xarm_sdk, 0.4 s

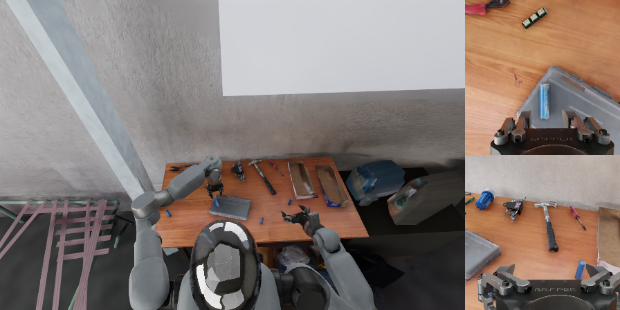R 424 -338 182, 80 22 -56, 27 -96 1, 102. L 555 62 114, 1 -1 -100, 26 -96 1, 44. Camera -115 -11 1256, 66 -3 -75, -5 -100 -1
right.set_servo_cartesian([424.5, -338.0, 182.5, 178.6, -55.9, 17.0])
right.set_gripper_position(850)
left.set_servo_cartesian([554.8, 61.8, 113.7, 179.5, -0.4, 15.3])
left.set_gripper_position(371)

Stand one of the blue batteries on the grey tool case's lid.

left.set_servo_cartesian([559.3, 63.9, 104.6, 180.1, 0.0, 16.5])
left.set_gripper_position(359)
